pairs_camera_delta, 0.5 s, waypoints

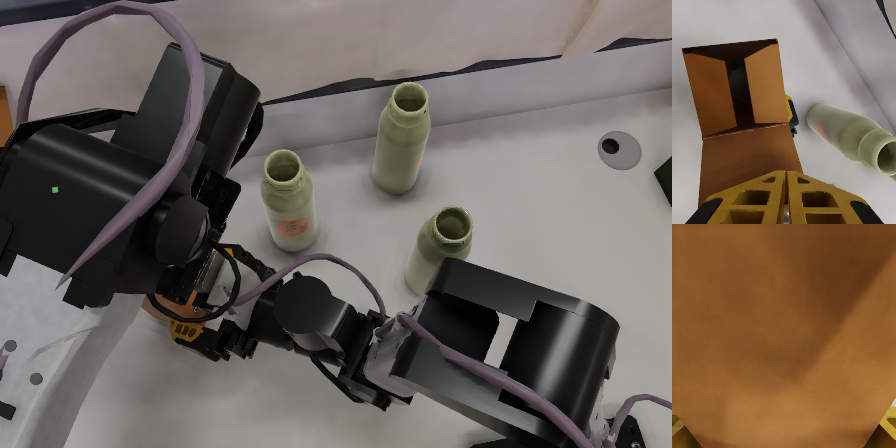R -163 78 741, -92 -23 32, 33 -88 33, 65. L -132 7 559, -15 5 99, 44 -89 11, 0. Camera 802, 0 -34 -94

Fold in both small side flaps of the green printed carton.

R: position x=+1 y=+2 z=+4 rotation rx=-0.3 ry=+0.6 rz=-0.2 grip=-4 | L: position x=+40 y=+54 z=+32 rotation rx=-1.0 ry=+3.5 rz=-5.4
